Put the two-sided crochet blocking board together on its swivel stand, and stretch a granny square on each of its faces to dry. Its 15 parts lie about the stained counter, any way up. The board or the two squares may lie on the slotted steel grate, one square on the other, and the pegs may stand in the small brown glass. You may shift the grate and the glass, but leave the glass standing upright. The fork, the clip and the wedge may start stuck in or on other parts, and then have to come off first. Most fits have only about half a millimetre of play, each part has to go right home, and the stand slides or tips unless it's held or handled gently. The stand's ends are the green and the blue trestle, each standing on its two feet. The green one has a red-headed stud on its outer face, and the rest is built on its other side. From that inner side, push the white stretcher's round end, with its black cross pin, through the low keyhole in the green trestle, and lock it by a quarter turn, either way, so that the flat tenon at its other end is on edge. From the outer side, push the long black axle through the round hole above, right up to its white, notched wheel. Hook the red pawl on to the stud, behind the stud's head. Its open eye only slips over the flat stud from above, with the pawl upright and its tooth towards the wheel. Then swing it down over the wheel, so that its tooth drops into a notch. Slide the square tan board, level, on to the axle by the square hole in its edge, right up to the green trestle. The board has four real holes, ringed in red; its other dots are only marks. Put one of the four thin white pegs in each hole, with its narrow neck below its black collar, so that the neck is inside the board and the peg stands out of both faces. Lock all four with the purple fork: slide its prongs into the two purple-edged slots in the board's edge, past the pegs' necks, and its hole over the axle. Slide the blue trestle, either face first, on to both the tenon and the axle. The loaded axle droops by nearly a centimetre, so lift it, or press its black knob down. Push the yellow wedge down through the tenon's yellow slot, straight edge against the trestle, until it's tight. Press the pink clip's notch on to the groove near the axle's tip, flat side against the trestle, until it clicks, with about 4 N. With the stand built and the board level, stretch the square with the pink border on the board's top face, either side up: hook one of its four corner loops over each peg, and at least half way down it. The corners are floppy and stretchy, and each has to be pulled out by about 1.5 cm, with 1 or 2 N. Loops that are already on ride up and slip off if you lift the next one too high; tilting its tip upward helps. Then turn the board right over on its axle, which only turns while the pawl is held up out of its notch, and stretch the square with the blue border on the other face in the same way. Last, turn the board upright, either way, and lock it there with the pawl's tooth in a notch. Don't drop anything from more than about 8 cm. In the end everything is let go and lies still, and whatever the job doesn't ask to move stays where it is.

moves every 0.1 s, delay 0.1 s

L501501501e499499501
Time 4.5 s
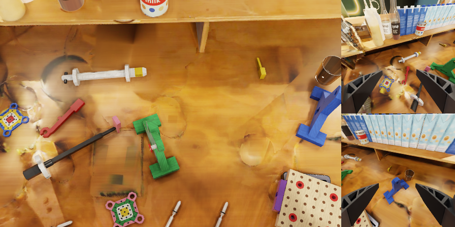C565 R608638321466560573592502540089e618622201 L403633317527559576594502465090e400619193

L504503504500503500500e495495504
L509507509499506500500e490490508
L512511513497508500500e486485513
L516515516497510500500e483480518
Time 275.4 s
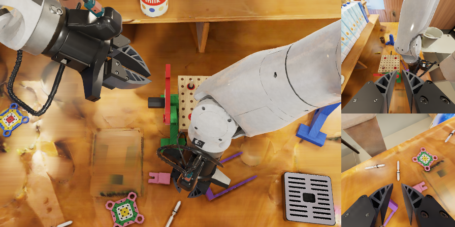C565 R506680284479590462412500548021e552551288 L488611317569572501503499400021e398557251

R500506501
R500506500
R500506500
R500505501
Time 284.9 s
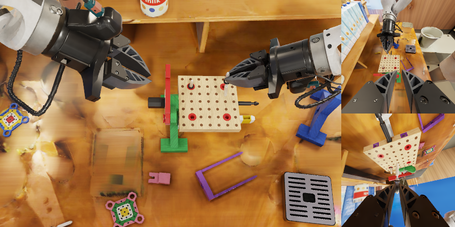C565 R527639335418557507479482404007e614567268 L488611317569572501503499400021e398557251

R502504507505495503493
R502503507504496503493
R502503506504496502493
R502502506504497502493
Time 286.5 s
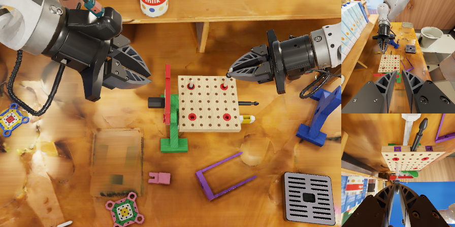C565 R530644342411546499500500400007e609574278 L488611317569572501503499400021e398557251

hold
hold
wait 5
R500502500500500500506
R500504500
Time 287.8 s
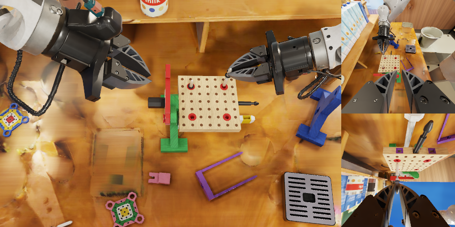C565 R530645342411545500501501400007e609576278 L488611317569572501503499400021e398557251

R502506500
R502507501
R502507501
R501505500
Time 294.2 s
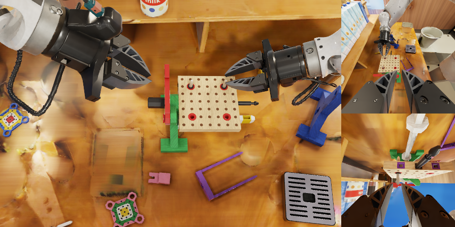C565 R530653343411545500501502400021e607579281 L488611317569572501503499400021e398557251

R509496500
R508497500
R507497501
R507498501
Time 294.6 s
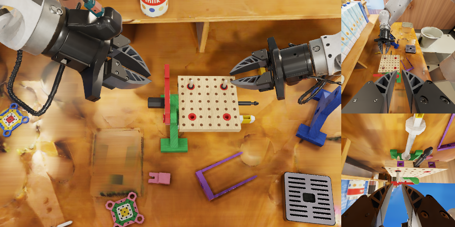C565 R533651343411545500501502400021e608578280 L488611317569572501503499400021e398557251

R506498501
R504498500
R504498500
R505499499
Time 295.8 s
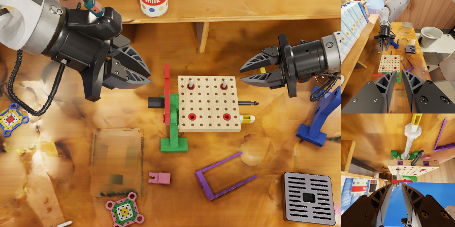C565 R538649343411545500501502400021e609577278 L488611317569572501503499400021e398557251

R503500500
hold
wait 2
L498502502501500499500e498503499
L492505506501499496500e494510498
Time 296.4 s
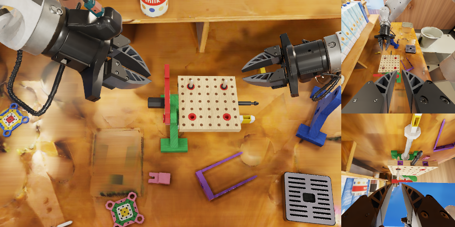C565 R539649343411545500501502400021e610577278 L488611317569572501503499400021e397558251

L482512511501498493500e488521495
L471520515502496490500e483532491
L460529516503495488500e480540484
L449541512502493487500e479546477
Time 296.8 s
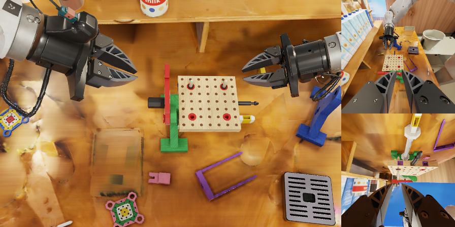C565 R539649343411545501500502400021e610577278 L480616322577564506505503400021e392566247

L439554504502491488500e481550468
L431567491501489490500e484549458
L426576476500488492500e490545450
L424582458499488495500e496540443
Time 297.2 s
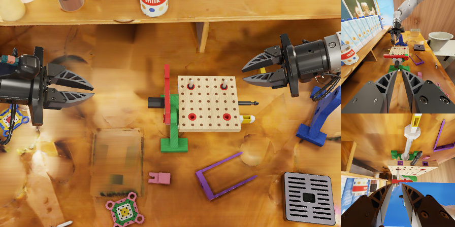C565 R539649343411545501500502400021e610577278 L455637322584551518516508402021e386584234

L427585439497488498500e502531438
L433581423496489501500e508523437
L442572412495490503500e513514439
L452561407493491503500e516505444
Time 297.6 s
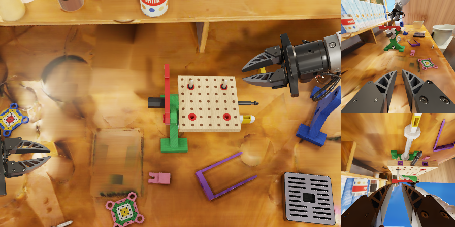C565 R539649343411545500500502400021e610577278 L427669297581550529529507405021e387596211

L463549408493493503500e518499452
L473536418494495504500e517496461
L482524436494497503500e514495471
L490512461496498502500e509496483
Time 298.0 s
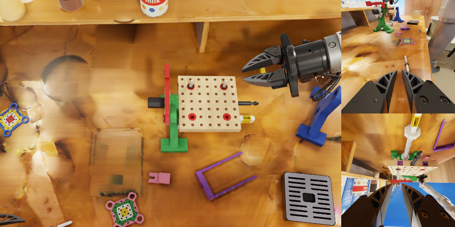C565 R539649343411545500500502400021e610577278 L414687263577557530536501407021e393596193

L496505484e504498493
L499501496
hold
hold
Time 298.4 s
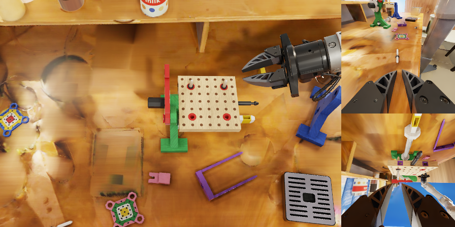C565 R539649343411545500500502400021e610577278 L412689256575558530537500407021e394596190

hold
L510503506
L517505511501500499500
L518505510
L514505508
L512505506
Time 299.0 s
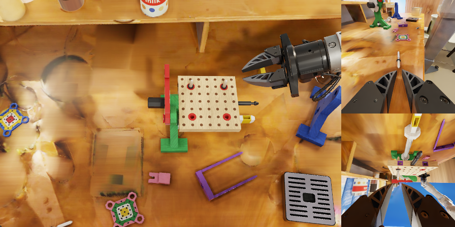C565 R539649343411545500500502400021e610577278 L417691260576558531538500407021e394597190

L510505505
L508504504
L506503503
L505503502
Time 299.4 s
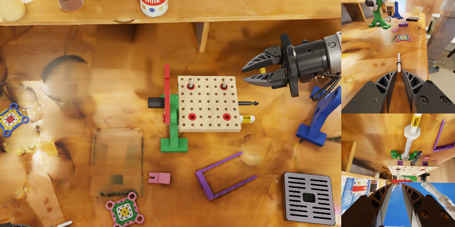C565 R539649343411545500500502400021e610577278 L420693261576558531538500407021e394597191

L505503502
L505503502
L505503502
L505503502
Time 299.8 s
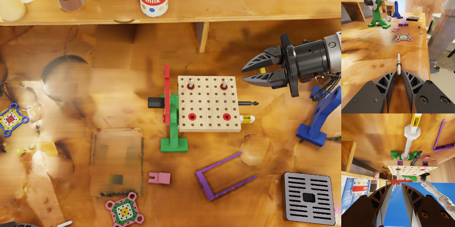C565 R539649343411545500500502400021e610577278 L422694262576558531538500407021e393598192

L504502502
L502501501
hold
hold
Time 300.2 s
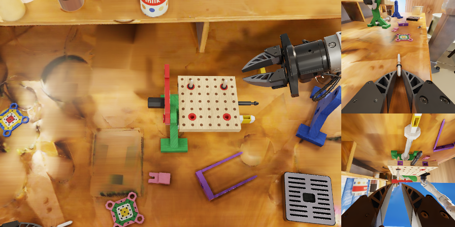C565 R539649343411545500500502400021e610577278 L423694262576557531537500407021e393598192

hold
L500501501500500499479
L500500500500500499479
L499500500500500500491
L499500500500500500494
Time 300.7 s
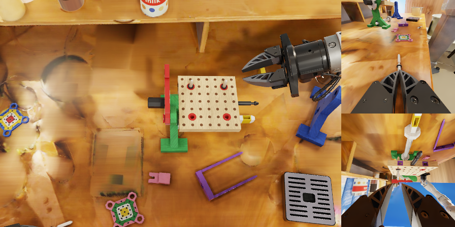C565 R539649343411545500500502400021e610577278 L424694263576557531537500407007e393598193

L499500500500500500494
L499500500500500500494
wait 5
R507498497e503496496
R522492488501500498500e510488485
R538486476501500497500e519481472
R545483466e523480462
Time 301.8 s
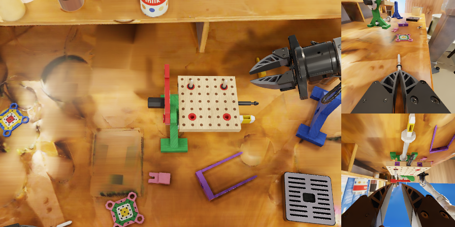C565 R545647339412547500501503400021e612575274 L423694263576557531537500407007e393598193

R540485461500501501500e523485459
R528488463499501503500e519491464
R514493474e512496476
R505497489e505499490
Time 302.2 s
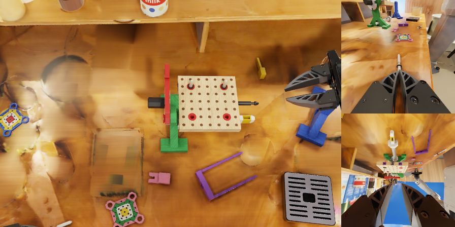C565 R559641325411545501500502400021e620569260 L423694263576557531537500407007e393598193

R500498498
hold
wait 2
L501485501
L501469502
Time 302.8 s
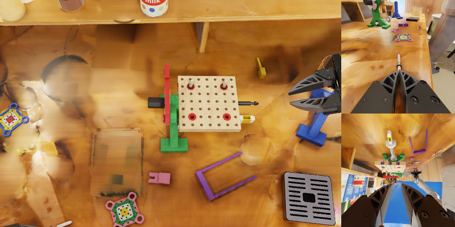C565 R560641324411545501500502400021e621569258 L423694263576557531537500407007e393598193

L503458510501501503494
L504454516501502505494
L506449522502503506494
L506449524502502506494
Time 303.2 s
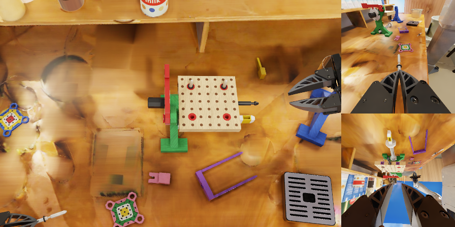C565 R559641324411545501500502400021e621569258 L424677268574560529535502406007e396593187

L507448525503503506494
L507449524503504507494
L507449525503504507494
L507448526503503507494
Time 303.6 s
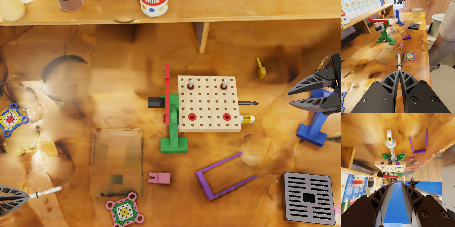C565 R559641324411545501500502400021e621569258 L427656278570566528531507405007e397591185

L507447526503503507494
L507448526504504507494e488492520
L510452527504505507494e486491525
L513457525503505508494
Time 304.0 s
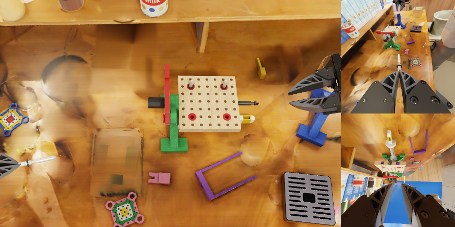C565 R559641324411545501500502400021e621569258 L429635288564571528527514405007e393590192

L520464526504506509494
L525470527506507510494
L530482524506508510494
L532490521506507510494
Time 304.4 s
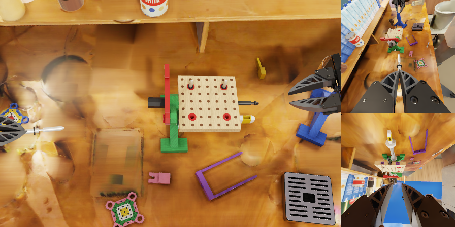C565 R559641324411545501500502400021e621569258 L437622299557577528518522404007e388589205

L529494518506506509494
L530496517506507509494
L532499517506507509494
L535500517507507510494
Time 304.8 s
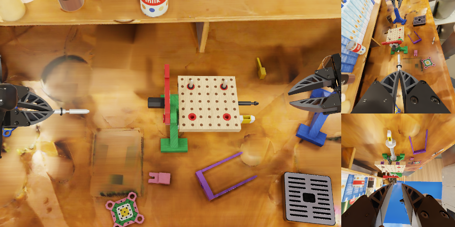C565 R559641324411545501500502400021e621569258 L448619307549582530506531405007e385588218

L522500510504505506494
L522499510504506505494
L526500516506506508494
L533500518507507509494
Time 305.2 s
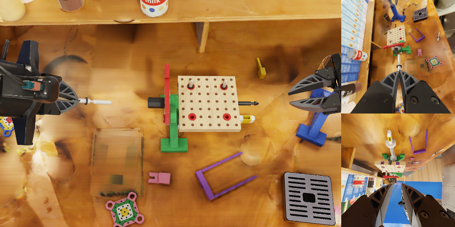C565 R559641324411545501500502400021e621569258 L458619312542585533496538407007e385587231

L535499517507508508494
L535500517508508508494
L533500517508508508494
L533500516507509508494
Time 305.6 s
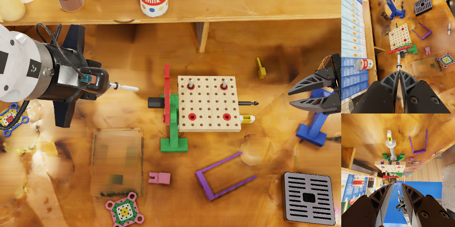C565 R559641324411545501500502400021e621569258 L471619320535585538482546413007e388585248

L533500517507508508494
L532500516507508507494
L532501515508510507494
L530501515508510507494
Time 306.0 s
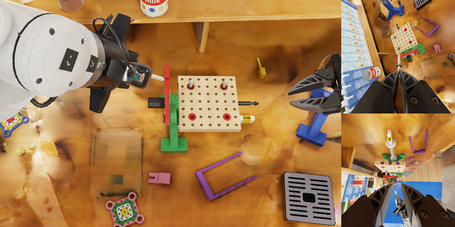C565 R559641324411545501500502400021e621569258 L483619327531585543467552421007e395582262

L524501511506508506494
L520501509506509505494e511489513
L517502507506510504494e508490508
L513502506505508504494
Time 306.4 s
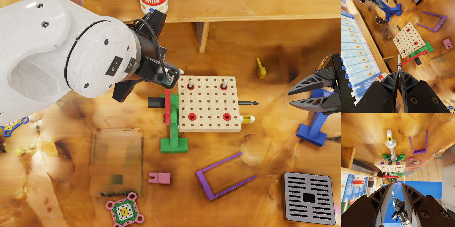C565 R559641324411545501500502400021e621569258 L493620331531583547453556432007e401580270

L508501504503505502494
L507502502503507502494
L507503501504510502494
L507505501504509502494
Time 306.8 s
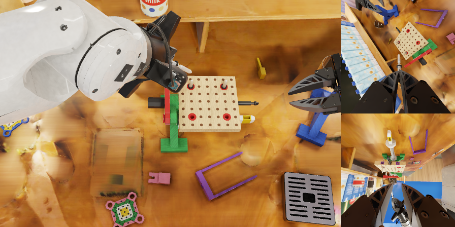C565 R559641324411545501500502400021e621569258 L497620332533581548443558441007e403578272

L504504500503506501494
L504504499502506501494
L503504499502507501494
L503504499503508501494
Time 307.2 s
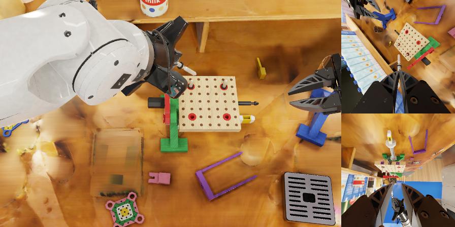C565 R559641324411545501500502400021e621569258 L499621332536580548437559449007e402579272

L503504499503508501494
L502504498502506501494
L501503499
L500502499
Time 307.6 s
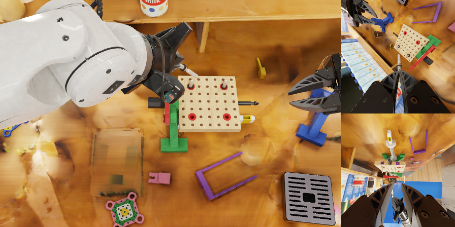C565 R559641324411545501500502400021e621569258 L500622332540579547431559459007e401580271

hold
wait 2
L504504499502507501494
L507506498505515502494
L507507498506517503494
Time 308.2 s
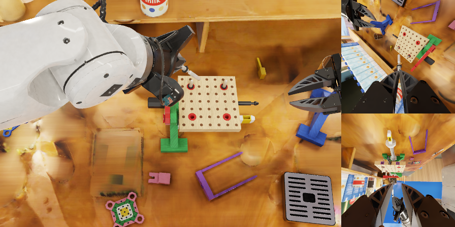C565 R559641324411545501500502400021e621569258 L502623331543578546427560467007e401581270

L507507498506516503494
L508507499505517503494
L507507499505517503494
L507507500506516502494
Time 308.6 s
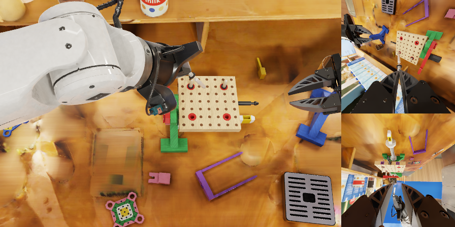C565 R559641324411545501500502400021e621569258 L505626330551576540419558492007e400582270

L508507498506517502494
L507508499505517503494
L508507499505516503494
L509507499506517503494
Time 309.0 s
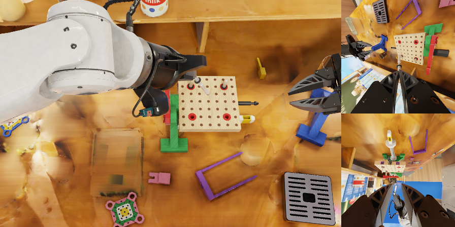C565 R559641324411545501500502400021e621569258 L509628329557575533418554519007e401584271

L509507498506517503494
L509507499505517503494
L509507498505517503494
L509507499506517502494
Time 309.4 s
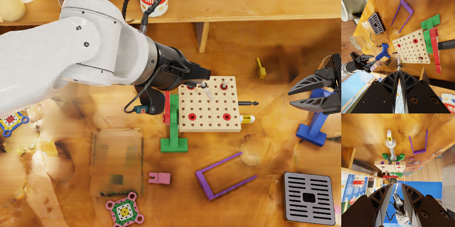C565 R559641324411545501500502400021e621569258 L512631328561575524424548544007e403585273

L509506498506517502494
L509506498506517503494e509499509
L510505499506517503494e510496510
L509506499506517503494
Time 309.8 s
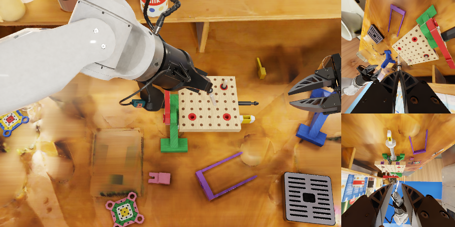C565 R559641324411545501500502400021e621569258 L516633327563576514437540566007e406586276

L509506499506517503494
L510506498505518502494e513494511
L510505498505518502494e514487511
L507505501507517504494
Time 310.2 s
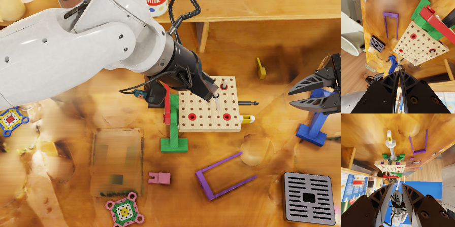C565 R559641324411545501500502400021e621569258 L520636325563577504456532584007e411586281

L509505500507517503494
L509506498506517503494
L509506498506517503494e520472509
L509505499507518503494e522467509
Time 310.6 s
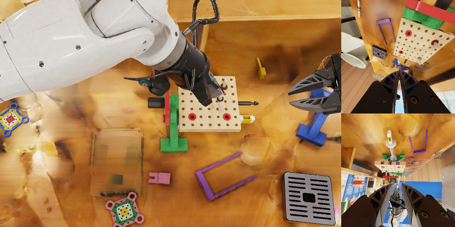C565 R559641324411545501500502400021e621569258 L523639324560580495478523595007e417582285

L506505502508518505494
L508504501507517504494
L509505499507517503494
L508505499506516503494
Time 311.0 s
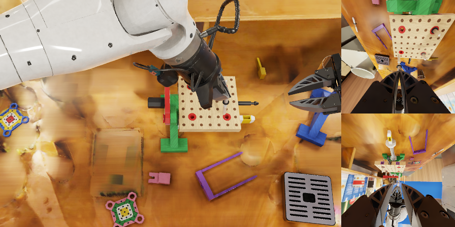C565 R559641324411545501500502400021e621569258 L526641324554583488502513599007e425573288

L507505499505514503494e520489506
L506503500504511502494
L503501501503506502494
L503501501503505501494
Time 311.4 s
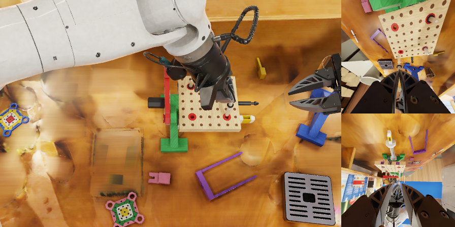C565 R559641324411545501500502400021e621569258 L529643323549585484519507598007e432570290

L503502500503507501494
L504503500503508502494
L505502500503508502494
L504501500502506501494
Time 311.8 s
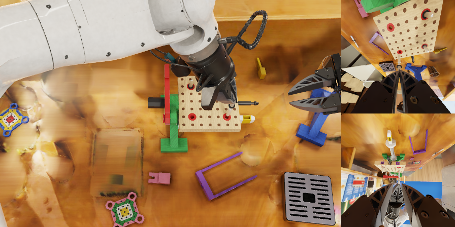C565 R559641324411545501500502400021e621569258 L530644323546587482530504595007e435569291

hold
hold
hold
hold
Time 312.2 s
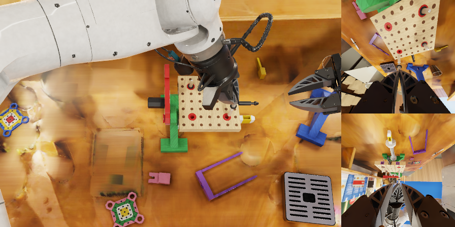C565 R559641324411545501500502400021e621569258 L531644322545588482533503594007e437569291

L500502501500500500506
L499504501
L499505501500500501500
L500506501
L500506500501500501500
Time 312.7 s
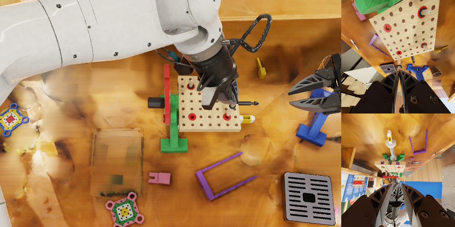C565 R559641324411545501500502400021e621569258 L530645323544588482533503594007e437569292

L500506500
L500506499
L500506499
L500506499
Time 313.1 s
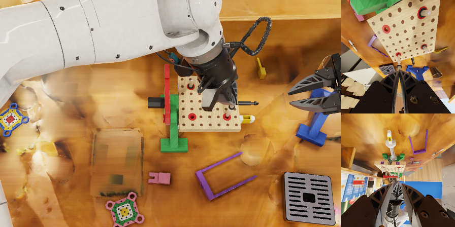C565 R559641324411545501500502400021e621569258 L530647323543588483533502594007e438569292

L500506499
L500507499
L500507499
L500505499
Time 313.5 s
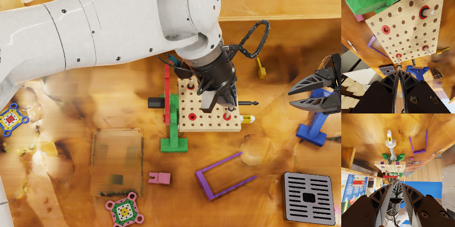C565 R559641324411545501500502400021e621569258 L530649323543588483533502594007e438570292

L499505500
L499506500
L499507500
L500506500
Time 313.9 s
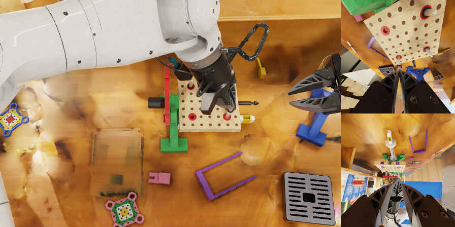C565 R559641324411545501500502400021e621569258 L530651323543588483533502594007e438571292

L500506500
L499506500
L499506500
L500505500
